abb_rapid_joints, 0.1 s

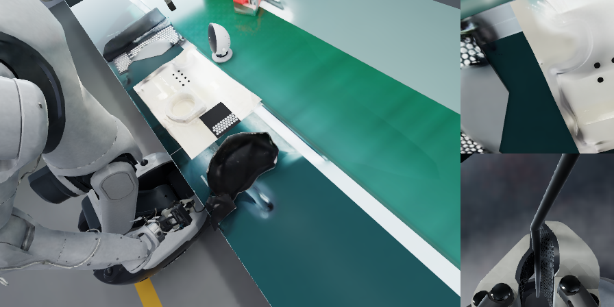R joints -135 -89 110 -74 -70 -49 -27, 75 -285 -102, 89 21 -41, -8 -80 -59, 3. L joints 31 -38 -46 -97 23 13 -87, 479 285 216, 26 -10 -96, -32 -95 1, 121. Camera 187 -578 625, 14 43 -89, 78 -60 -16
T_ROB_R: MoveAbsJ [-134.6,-89.4,109.7,-74.5,-69.8,-49.0,-27.0], vmax, fine, tool0;
T_ROB_R: g_MoveTo 3.4;
T_ROB_L: MoveAbsJ [30.6,-37.6,-46.4,-97.5,22.9,13.1,-87.3], vmax, fine, tool0;
T_ROB_L: g_MoveTo 120.6;

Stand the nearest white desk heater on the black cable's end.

T_ROB_R: MoveAbsJ [-141.1,-91.7,108.6,-84.8,-54.0,-49.8,-10.1], vmax, fine, tool0;
T_ROB_R: g_MoveTo 0.0;
T_ROB_L: MoveAbsJ [5.4,-40.4,-18.1,-85.7,9.8,14.2,-87.7], vmax, fine, tool0;
